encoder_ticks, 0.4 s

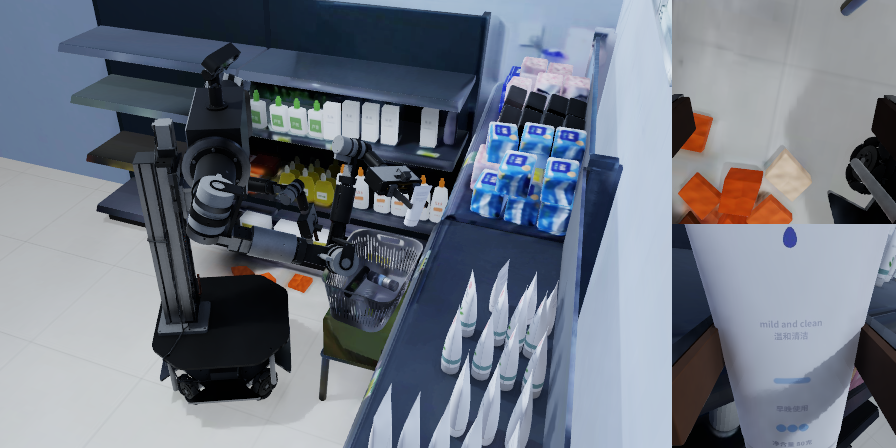R joints 159 -93 -120 -93 -68 116 14, 635 -459 51, 39 -92 -10, -89 -40 23, 47. L joints -69 -96 126 -110 20 83 -16, 386 289 -614, 21 -6 -98, -26 -96 0, 74. Torso joints 494. Base. Head -27 39. Camera 287 -1870 966, 7 82 -56, 100 -9 0
3863,992,684,993,1271,3371,2204,47,1261,955,3481,800,2280,2995,1867,74,494,0,0,2048,1742,2490

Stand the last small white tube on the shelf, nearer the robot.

3861,1057,798,958,1290,3238,2290,39,1261,955,3481,800,2280,2995,1867,74,494,0,0,2048,1742,2489
